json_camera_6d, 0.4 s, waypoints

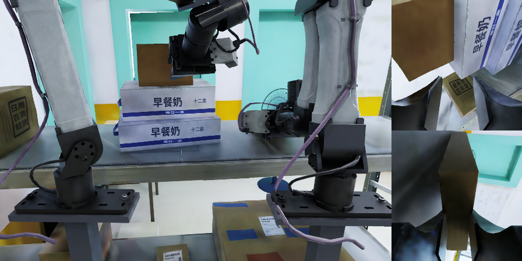R 251 -21 786, -17 -2 99, -1 -100 -3, 25. L -54 -157 660, -19 27 95, 11 96 -25, 43. Camera 280, -1 -95 -30
{"right": {"position": [0.251, -0.021, 0.786], "rotation": [-0.986, 0.013, -0.169, -0.009, -1.000, -0.026], "gripper": 0.025}, "left": {"position": [-0.054, -0.157, 0.660], "rotation": [0.976, -0.061, 0.209, 0.114, 0.962, -0.249], "gripper": 0.043}}

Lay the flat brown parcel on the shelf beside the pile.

{"right": {"position": [0.242, -0.022, 0.791], "rotation": [-0.976, 0.037, -0.214, -0.032, -0.999, -0.028], "gripper": 0.000}, "left": {"position": [-0.054, -0.157, 0.660], "rotation": [0.976, -0.061, 0.209, 0.114, 0.962, -0.249], "gripper": 0.042}}
